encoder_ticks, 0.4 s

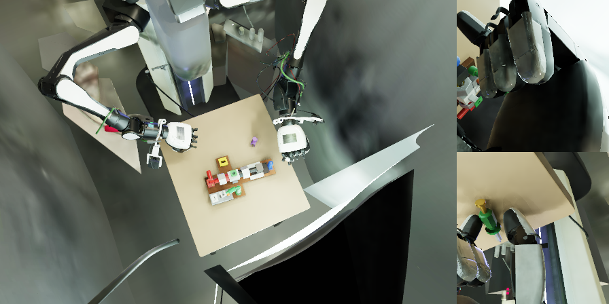R joints -58 -48 41 -29 35 -56, 259 -125 6, -54 32 -78, -51 -86 -1, 26, tips 43 100 66, 46 48 71, 22 75 5, 35 74 -9, 46 75 -28. L joints 38 -51 52 -51 -35 122, 479 224 75, 9 -35 -93, 93 -31 20, 35, tips 38 -104 73, 39 -44 75, 22 -73 14, 36 -74 -2, 51 -73 -16. Camera 766 -135 1452, -26 10 -96, 37 93 0
1385,1507,2519,1723,2447,1410,26,43,100,66,46,48,71,22,75,5,35,74,-9,46,75,-28,2479,1468,2640,1470,1653,3442,35,38,-104,73,39,-44,75,22,-73,14,36,-74,-2,51,-73,-16

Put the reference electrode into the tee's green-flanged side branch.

1383,1500,2523,1724,2447,1399,1,44,94,64,45,54,69,22,75,5,35,74,-9,46,75,-28,2479,1468,2640,1470,1653,3442,40,38,-104,73,39,-44,75,22,-73,14,36,-74,-2,51,-73,-16
